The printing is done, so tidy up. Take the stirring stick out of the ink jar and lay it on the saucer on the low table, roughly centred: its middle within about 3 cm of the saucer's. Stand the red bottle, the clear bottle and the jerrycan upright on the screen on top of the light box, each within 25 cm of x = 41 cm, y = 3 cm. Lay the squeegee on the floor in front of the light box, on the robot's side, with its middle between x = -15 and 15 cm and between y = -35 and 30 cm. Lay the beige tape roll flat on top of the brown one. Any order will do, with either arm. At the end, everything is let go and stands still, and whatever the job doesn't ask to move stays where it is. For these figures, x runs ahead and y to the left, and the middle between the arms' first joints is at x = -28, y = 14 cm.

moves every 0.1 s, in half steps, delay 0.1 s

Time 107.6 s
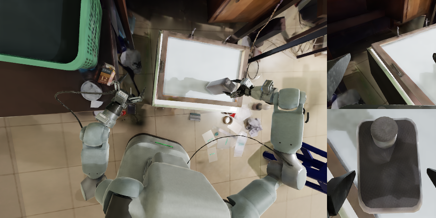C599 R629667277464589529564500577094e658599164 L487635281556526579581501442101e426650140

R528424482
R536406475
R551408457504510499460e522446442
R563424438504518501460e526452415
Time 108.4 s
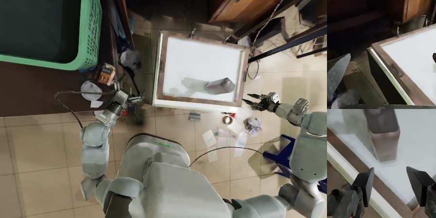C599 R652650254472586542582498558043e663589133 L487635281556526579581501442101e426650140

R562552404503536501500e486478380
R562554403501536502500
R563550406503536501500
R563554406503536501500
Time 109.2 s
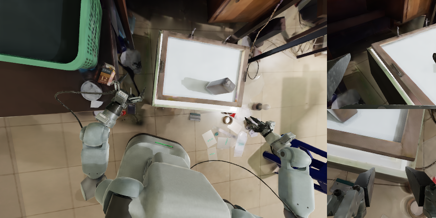C599 R678670221495583556599498511043e655582096 L487635281556526579581501442101e426650140

R561584420501532502500e487472481
R564588421501532502500e494474496
R563592425498528501500
R563594430498526501500
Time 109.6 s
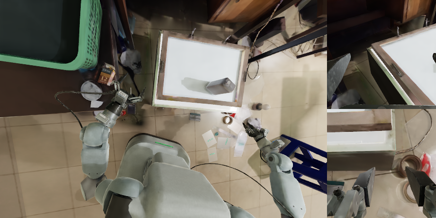C599 R690686206507581558599500489043e653578093 L487635281556526579581501442101e426650140

R558602436498524501500
R556606441497524499500
R554610443497522499500
R554612448498520501500
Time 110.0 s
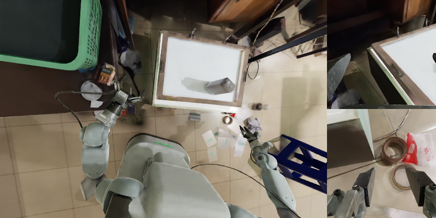C599 R702707195517581556596500471043e656581099 L487635281556526579581501442101e426650140

R555612445496520499500
R557610444495520498500
R553600450497518499500
R549592451497516499500
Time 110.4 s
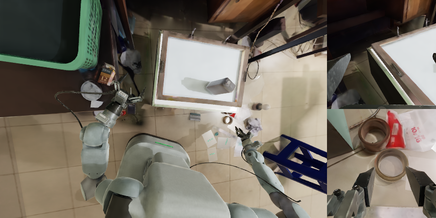C599 R711729187524581553590501457043e661590112 L487635281556526579581501442101e426650140

R539566461495512498500
R528546471495508498500e498540513
R519518487e496524499
R509504495
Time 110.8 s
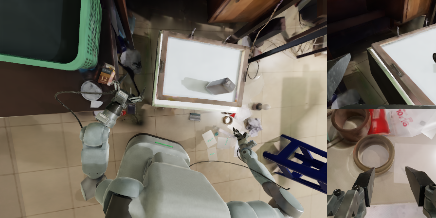C599 R717741181528582550587500451043e661599119 L487635281556526579581501442101e426650140

R505498502
R504498501
hold
hold
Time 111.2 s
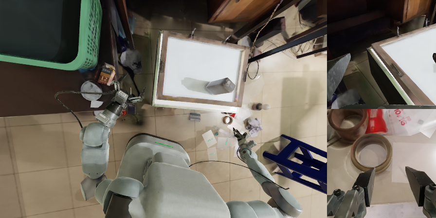C599 R718741180529582550587500450043e661600119 L487635281556526579581501442101e426650140

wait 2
R508520512
R514538523
R522562539
R536574543
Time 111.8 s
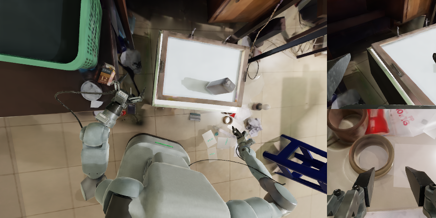C599 R719747184528582550587500450043e660607124 L487635281556526579581501442101e426650140

R538574544
R542566536
R538546523
R534528514
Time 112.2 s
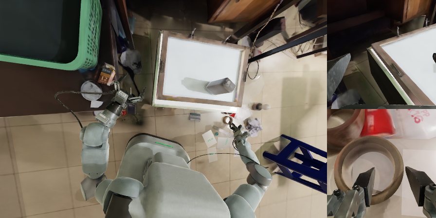C599 R723763194527582550587501451043e654626137 L487635281556526579581501442101e426650140

R528508501501500496460
R518498496501500496460
R511496494499502498470
R504498499500502500486
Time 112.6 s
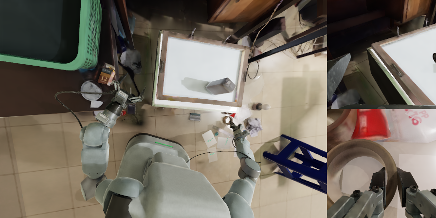C599 R727765195529582550587500451015e648635141 L487635281556526579581501442101e426650140

R501498502500500500486
R501498502500500500486
hold
hold
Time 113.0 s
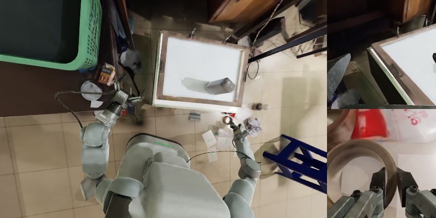C599 R727765195529582550587500450015e649634141 L487635281556526579581501442101e426650140

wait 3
R501478496
R500456494
R499434496
R485432501
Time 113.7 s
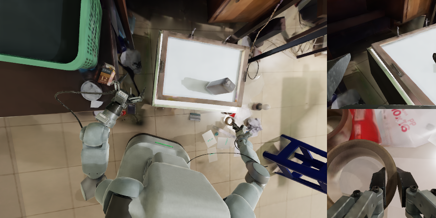C599 R729758193530582549586498450015e654625137 L487635281556526579581501442101e426650140

R482432515
R485432524
R484458558
R488482582
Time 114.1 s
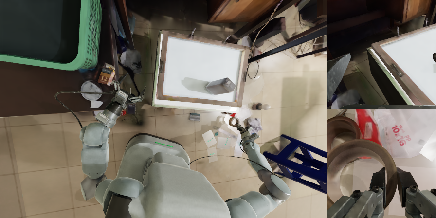C599 R729744195530582549587498450015e660610131 L487635281556526579581501442101e426650140

R485500596e494526532
R495498597e490534537
R505502587
R505508583
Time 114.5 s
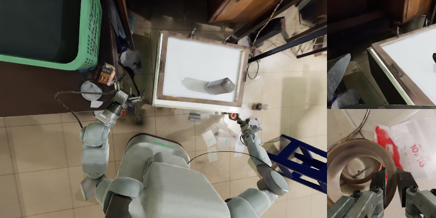C599 R726744215528582549587500451015e659615138 L487635281556526579581501442101e426650140

R504520556
R507528525
R511520501
R509506497
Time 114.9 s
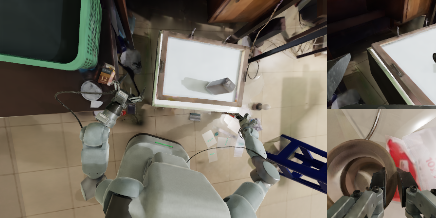C599 R726749222528582550587500451015e656620146 L487635281556526579581501442101e426650140

R504498501
hold
R499500504
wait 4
R500512500 L506520487495498504465
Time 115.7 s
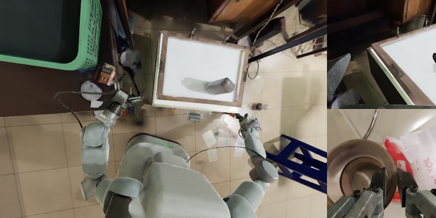C599 R727749222529582550587500450015e655622147 L487635281556526579581501442101e426650139

R500522500 L512540475491498505465
R499524498 L526566453486498507475e480458454
R505518496 L529586443481496511492e472444448
R507508495499502498520 L539600429477498514500
